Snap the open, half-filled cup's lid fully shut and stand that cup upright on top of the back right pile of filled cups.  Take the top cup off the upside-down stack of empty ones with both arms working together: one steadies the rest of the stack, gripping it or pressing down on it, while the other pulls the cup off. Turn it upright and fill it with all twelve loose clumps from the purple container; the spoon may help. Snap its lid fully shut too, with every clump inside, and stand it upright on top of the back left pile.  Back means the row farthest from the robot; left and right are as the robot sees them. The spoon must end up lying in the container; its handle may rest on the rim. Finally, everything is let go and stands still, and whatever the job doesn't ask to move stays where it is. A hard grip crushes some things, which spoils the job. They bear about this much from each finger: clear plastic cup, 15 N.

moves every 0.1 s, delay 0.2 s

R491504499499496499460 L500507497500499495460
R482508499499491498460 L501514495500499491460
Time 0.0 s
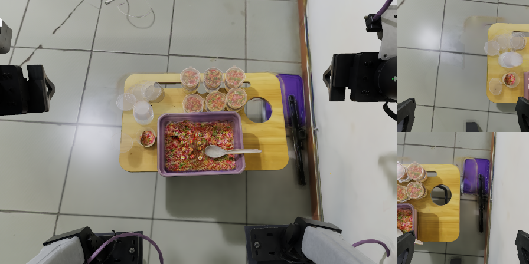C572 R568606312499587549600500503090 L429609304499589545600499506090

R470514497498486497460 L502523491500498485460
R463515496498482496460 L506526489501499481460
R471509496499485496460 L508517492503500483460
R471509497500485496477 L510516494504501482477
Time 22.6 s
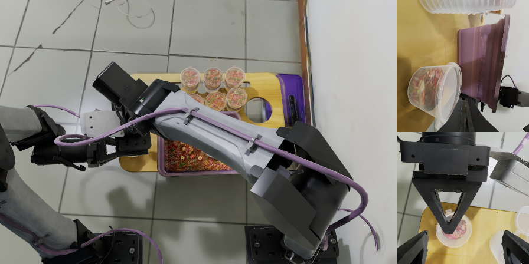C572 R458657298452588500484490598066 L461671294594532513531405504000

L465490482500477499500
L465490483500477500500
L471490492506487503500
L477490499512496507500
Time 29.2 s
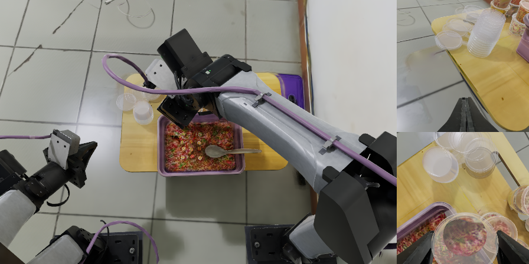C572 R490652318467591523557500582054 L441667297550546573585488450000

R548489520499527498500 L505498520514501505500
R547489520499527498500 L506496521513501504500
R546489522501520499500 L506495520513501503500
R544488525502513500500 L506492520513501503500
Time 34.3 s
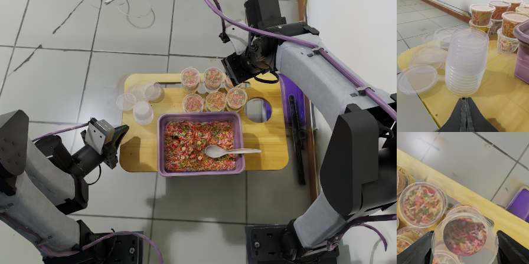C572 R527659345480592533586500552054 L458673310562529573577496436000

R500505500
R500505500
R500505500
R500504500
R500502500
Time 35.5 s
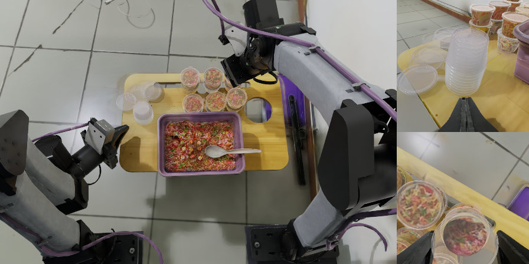C572 R527661345481593531586500552054 L458673310562529573577496436000

R500491500502500501508 L500500500500500500540
R500482501504500501500 L500500500500500500527
R495470499508498502500 L500500500500500501518
R489457498512497503500 L500500500500500500505
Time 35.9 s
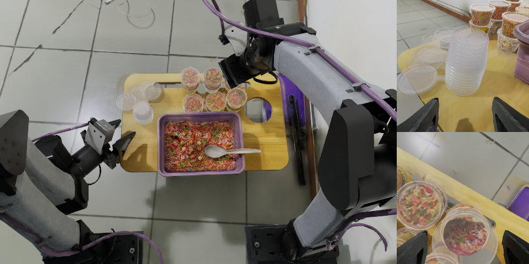C572 R527660345481593531586500552066 L458673310562529573577496436054

R482458494512489503500
R476468490509482501500
R468484485504476500500 L505502505500502500500
R463493482502474499500 L509503511500505500500
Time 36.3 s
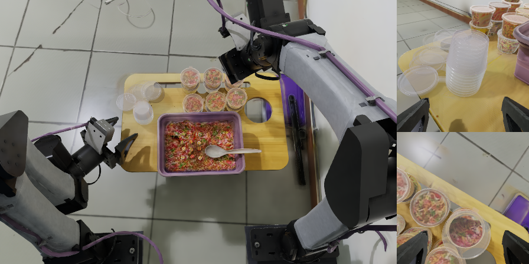C572 R526653346479590538585498553066 L458673310562528573577496436065

R461494481501472499500 L513505515500506501500
R460496480501472499500 L514508515499506500500
R461498480500472498500 L513511510497505500500
R462501479499472498500 L511513508496504500500
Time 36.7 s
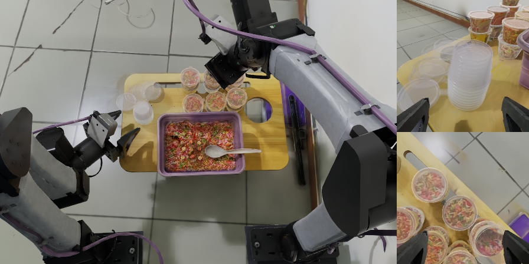C572 R514648342470589535568495573066 L460671314565526571574500432065

R463503478499472498500 L510512507497504500500
R463503477499472498500 L511513506497504500500
R463502477499472498500 L511513506497504500500
R463502477499471498500 L512512506498504500500
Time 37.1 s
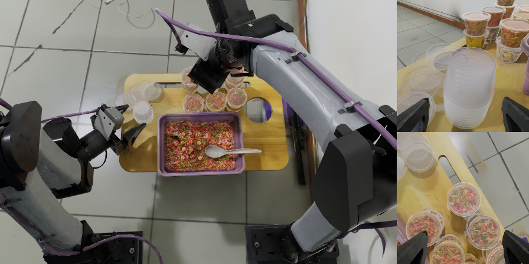C572 R502648337463589527547493588066 L463673318569526567569501428065

R464502477499471498500 L508510504498502500500
R465503475498472498500 L505509501
R465503475498472497500 L502507499
R466503474498472497500 L501506499
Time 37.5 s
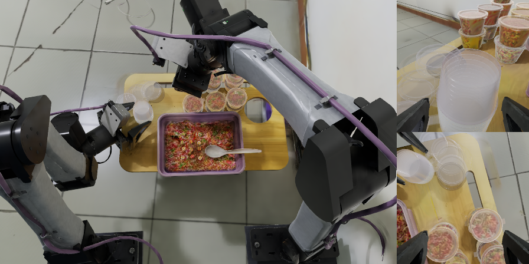C572 R492648333459589519525491596066 L466674320572526564566501425065

R465505474498472497500 L501506499
R467508473497473497500 L501506499
R477508477497480498500 L500505500
R482511479496485498500 L500502500
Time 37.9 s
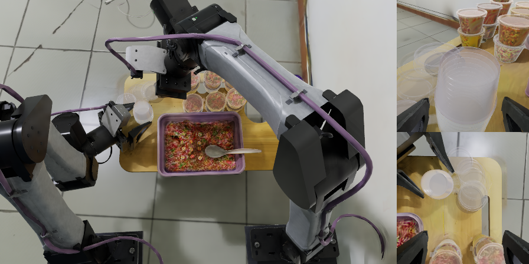C572 R479648328458590508495489599066 L467675320572527564566500425065

R486511481496489499500
R484510484497490499500
R484510484497491499500
R485508486497492500500
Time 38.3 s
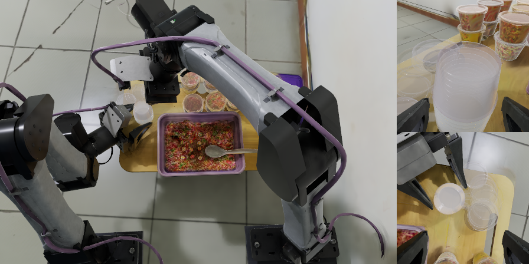C572 R473650324458591502481490598066 L467676320572527564567500425065

R488506487497494500500
R491506488497495500500
R491506488497495499500
R490506488497495499500
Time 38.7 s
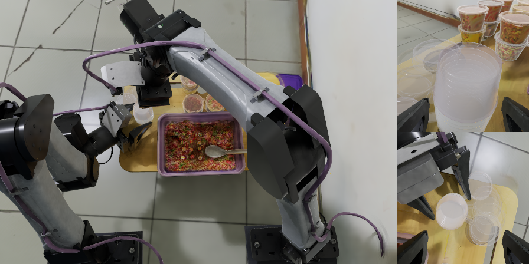C572 R468652323458591500476489596066 L467676320572527564567500426065

R490507488497495499500
R494506488497495499500
R498505489497496499500
R500504491497497499500
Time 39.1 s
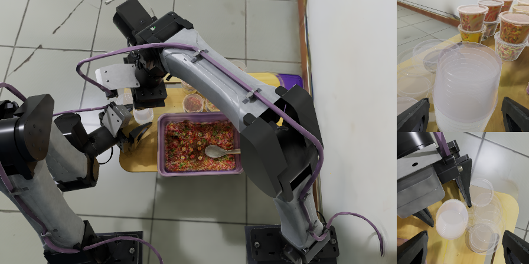C572 R465653322458591499473489596066 L467676320572527564567499426065

R500503491497498500500
R500503491497498500500
R500503491497498500500
R500503492497498499500
R500503493497498499500
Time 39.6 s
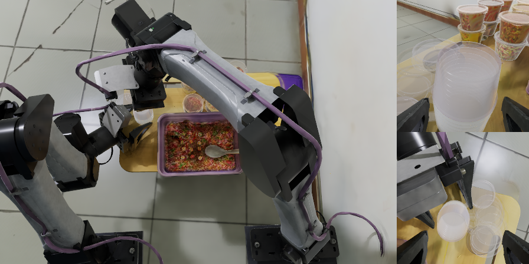C572 R465653322459591498472489595066 L467676320572527564567499426065

R500503494
R500503497
hold
hold
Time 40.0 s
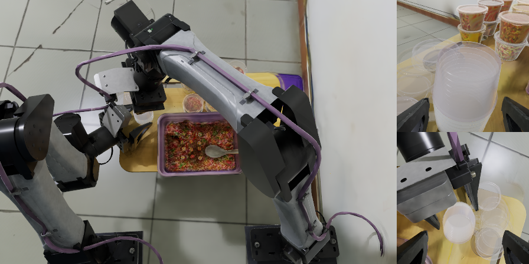C572 R465654320459591495470492595066 L467676320572527564567499426065

hold
hold
hold
hold
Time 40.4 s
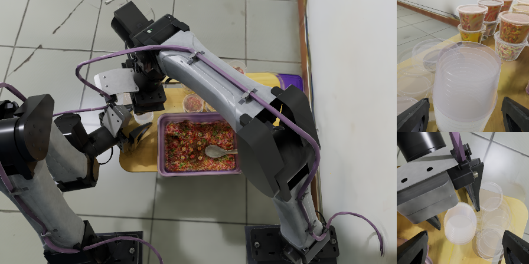C572 R465654319459591494470492595066 L467676320572527564567499426065

hold
R501508500499501499495 L500500501500501500495
R503516500498501497495 L500500500500501500495
R503516500498501497495 L500500500500501500495
R503519499497501497495 L500500501500501500495
R503518499497501497495 L500499501501500500495
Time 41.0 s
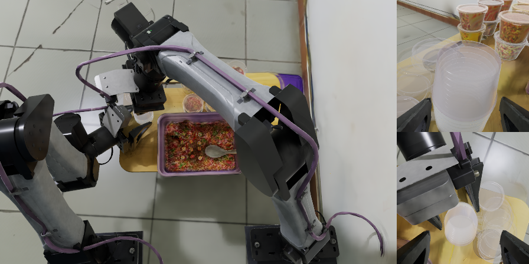C572 R465656319460591493470494595062 L467676320572528564567499426060

R503517499497501497495 L500499501501500500495
R503514500498501498495 L500498501501500500495
R502512500499501498500 L500498501501500500495
R502510500499501498500 L500499501501500500495
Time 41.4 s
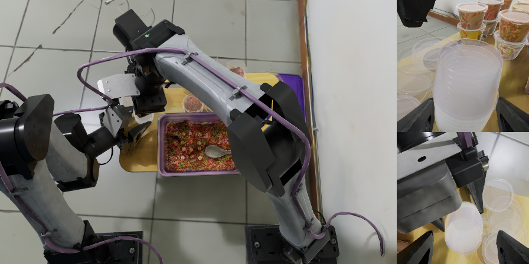C572 R466661319463592491470497595055 L467677320572528564567498426054

R502511500
R502513500498501498500
R503514500498501498500
R502511500
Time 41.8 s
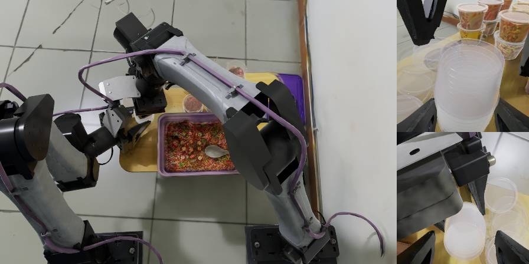C572 R466663319464593489470499595053 L467677320572528564567498426050

R502507501
R502504501
R502503501
R502503501
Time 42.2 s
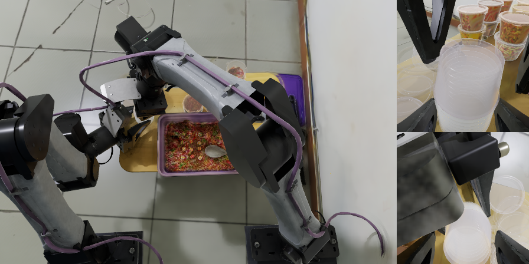C572 R466665318465593488470501595053 L467676320572527564567499426050

R502503501
R502502500
R502501501
hold
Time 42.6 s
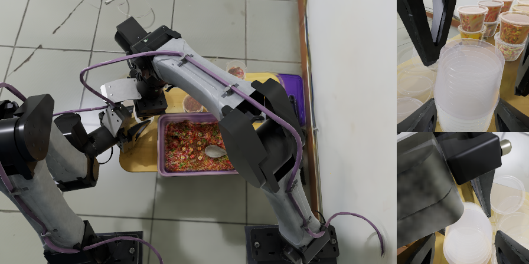C572 R466666318465593488470501595053 L467676320572527564567500426050

hold
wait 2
R500500500500500499495
R500500500500500500495
R500499500500500500495
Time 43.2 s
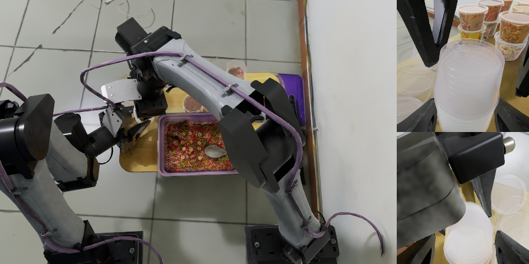C572 R466666318465593488470501595053 L467676320572527564567499426050

R500499500500500500495
R500500500500500500495
R500500500500500499495
R500500500500500499495
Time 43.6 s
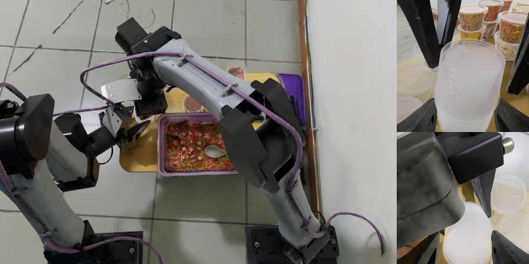C572 R466666318465593488470501595045 L467676320572527564567499425050

R501500500500500499495
R501499500500500499495
hold
hold
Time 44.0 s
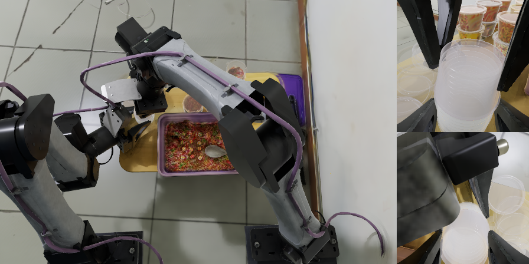C572 R466666318465593488470500595040 L467676320572527564566499425050

hold
R501495500500500500508
R501491500
R500484500
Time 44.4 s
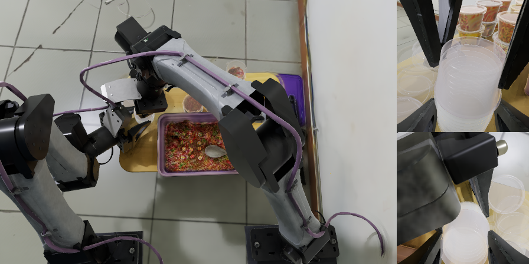C572 R466666318465593488470501595039 L467676320572527564566499425050

R500479500
R499471500
R499465500
R500473499
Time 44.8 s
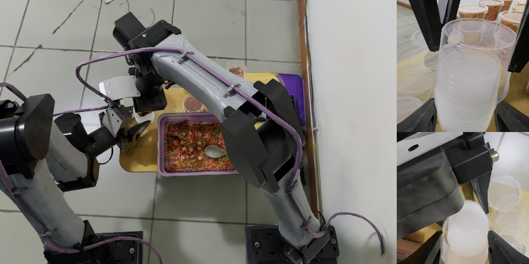C572 R466662318466593488470501595039 L467676320572527564567499426050

R501484499
R503496497
R501497498
R499497500
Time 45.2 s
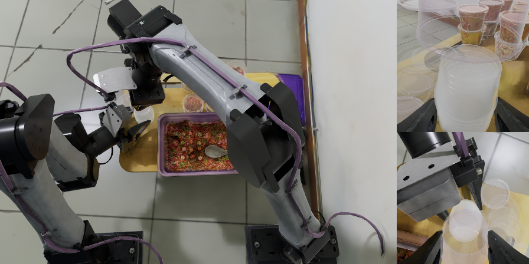C572 R466655319466593488470501595039 L467676320572527564567499426050

R499497501
R499497502
R499497501
R498497501
R498497501
R499497501
R500497501
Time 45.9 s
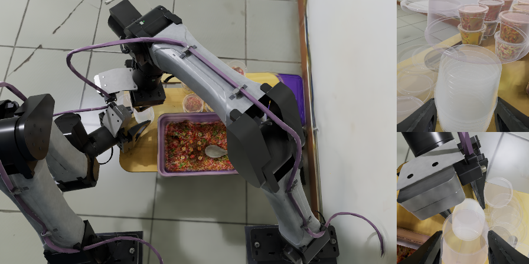C572 R466655318466593487470502595039 L467676320572527564567499426050

R500497500
R500498500
R500498499
R501496500500502502500 L500499500500501500510
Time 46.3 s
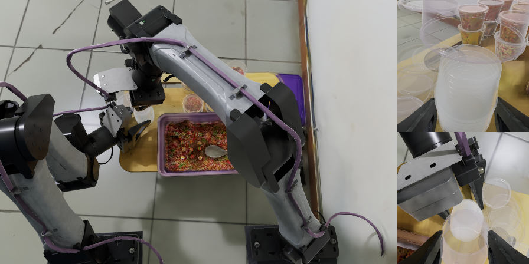C572 R466655319466593488470501595039 L467676320572527564567499426050

R501494501500503505500 L500499500500501500510
R500490502500506509500 L500500500500501500507
R498486504500509513500
R497483508500512517500 L494498494
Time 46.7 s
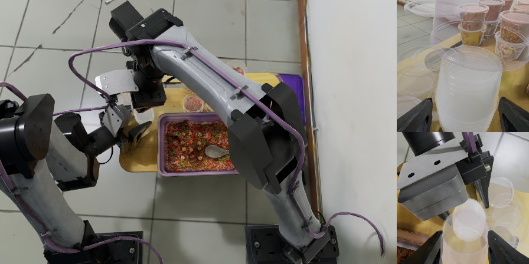C572 R467656318465593488470501596039 L467676320572527564567499426059

R495481511500513520500 L488497489
R493480512500513521500 L480494482
R492480512500513522500 L475493476
R491479512500513522500 L481489476497501498500
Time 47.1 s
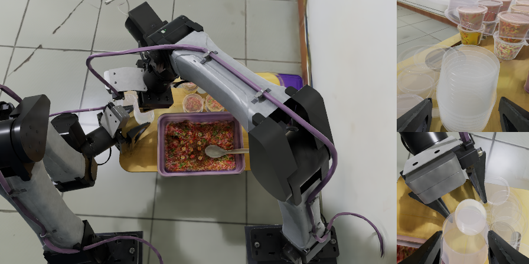C572 R469653318454588491481500598039 L465676319572527564567499425059

R491479512500514523500 L488487478494501495500
R490478513501514523500 L497481482488500489500
R490477513501514523500 L501477485483499484500
R489476514501513523500 L503473488479497480500
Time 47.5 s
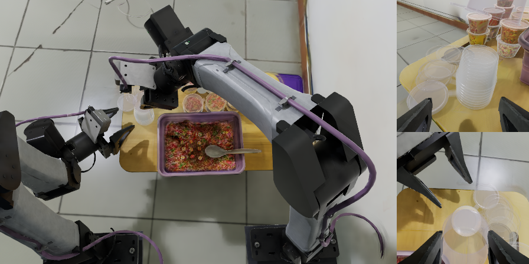C572 R470650319439579498495499600039 L457669315570526566569499427059

R490476515502513524500 L503472489476496478500
R490477515502513524500 L503472491474495477500
R491477514502514524500 L502470494473494476500
R490476515502514524500 L501471498473494476500
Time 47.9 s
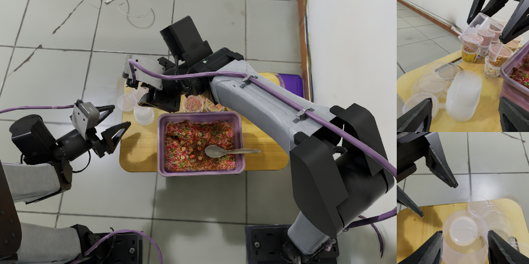C572 R470648320426567506509500600039 L457658313573523565569481430059

R490474515503514524500 L501473500473493476500
R491474516504514524500 L501483500473493476500
R491474516504514524500 L501491500473493476500
R492474516504514524500 L500495501475493477500
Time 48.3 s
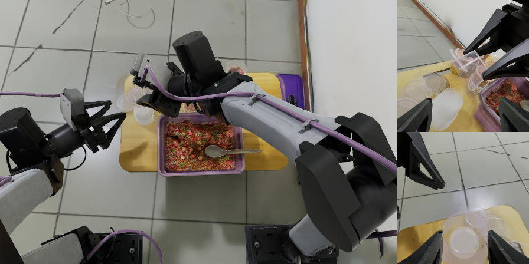C572 R469647321418554516523505597039 L458647312573521565566455440059

R492473516505515524500 L499495503477493478500
R493473515505515524500 L500493504479494479500
R493474515505516524500 L500491505480494480500
R492475513505515524500 L500490505481494480500
